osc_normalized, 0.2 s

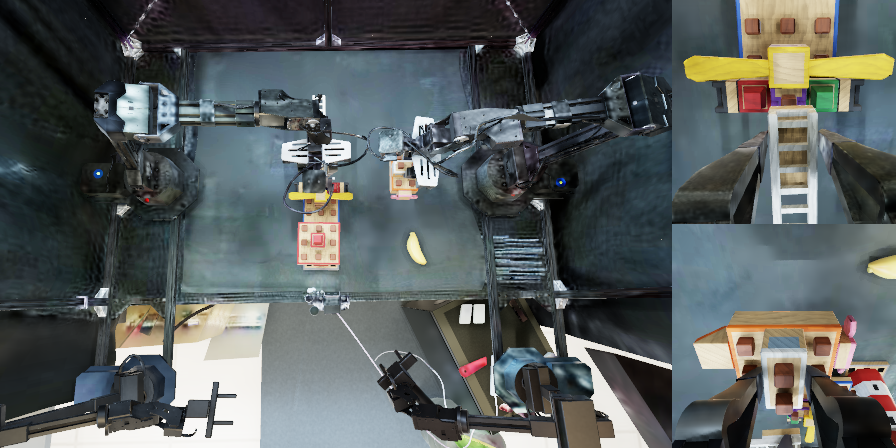R -17 -178 189, 1 27 -96, -100 3 0, 31. L -19 26 155, -23 -2 -97, -1 100 -1, 31. Camera -310 -5 1035, 19 -1 -98, -1 -100 1

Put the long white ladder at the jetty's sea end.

[-0.001, 0.002, 0.000, -0.003, 0.001, -0.003, 0.40, -0.002, 0.002, -0.036, 0.006, 0.010, -0.013, 0.42]
